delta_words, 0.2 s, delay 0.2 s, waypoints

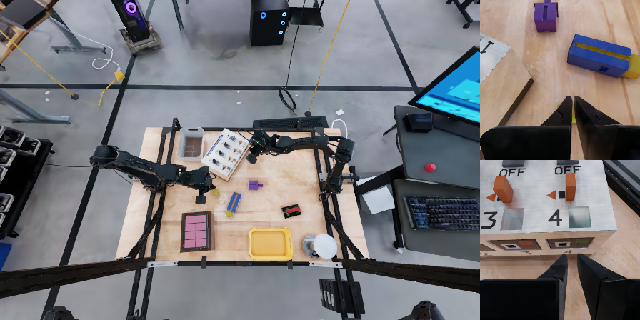R 61 975 494, -55 77 32, 50 0 87, 9. L -126 961 270, 66 75 -1, -2 0 -100, 0. Camera 1054, 0 91 40, 100 0 0

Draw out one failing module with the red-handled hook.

R up 20 away 1 tipaway 0 open 43 L right 0 tipaway 0
